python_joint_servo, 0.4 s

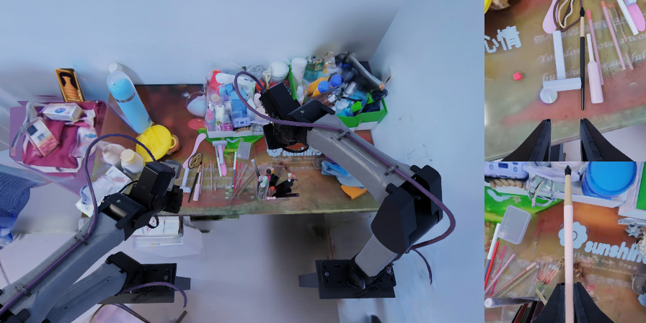R joints 34 104 89 -54 10 19, 366 -100 171, 39 4 -92, 22 -97 5, 6. L joints -30 59 34 -36 -8 -15, 227 207 111, 49 -12 -87, -23 -97 0, 20. Camera -23 13 854, 42 -1 -91, -2 -100 0
right.servo_j([0.594, 1.813, 1.545, -0.940, 0.182, 0.324])
right.gripper.move(0.006)
left.servo_j([-0.522, 1.032, 0.590, -0.624, -0.141, -0.255])
left.gripper.move(0.020)

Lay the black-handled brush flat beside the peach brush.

right.servo_j([0.434, 1.603, 1.294, -0.804, 0.039, 0.066])
right.gripper.move(0.000)
left.servo_j([-0.604, 1.145, 0.407, -0.306, -0.191, -0.321])
